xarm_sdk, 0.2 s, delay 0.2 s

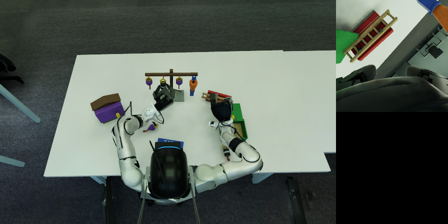R 374 -241 195, 85 -9 -52, 45 63 63, 44, tips -30 60 130, -31 112 124, -56 44 53. L 437 25 223, 98 18 7, 19 -98 -5, 27, tips 23 66 122, 29 105 124, 53 41 49. Camera -126 -10 995, 48 1 -88, 0 -100 -2
right.set_servo_cartesian([374.0, -241.3, 195.1, 129.4, 35.1, 109.2])
right.set_gripper_position(389)
right.move_thumb(-30.3, 59.9, 129.7)
right.move_index(-31.3, 111.7, 124.4)
right.move_middle(-56.1, 43.8, 53.1)
left.set_servo_cartesian([437.0, 24.8, 222.6, -33.0, -85.2, -136.3])
left.set_gripper_position(239)
left.move_thumb(23.3, 65.8, 121.9)
left.move_index(28.8, 104.6, 123.9)
left.move_middle(52.8, 40.5, 48.7)

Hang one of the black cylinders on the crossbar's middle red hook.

right.set_servo_cartesian([373.9, -241.5, 195.2, 129.4, 35.1, 109.1])
right.set_gripper_position(371)
right.move_thumb(-30.4, 59.6, 129.7)
right.move_index(-31.1, 111.0, 124.3)
left.set_servo_cartesian([445.1, 23.4, 225.0, -31.3, -84.8, -138.3])
left.set_gripper_position(115)
left.move_index(28.8, 104.8, 124.0)
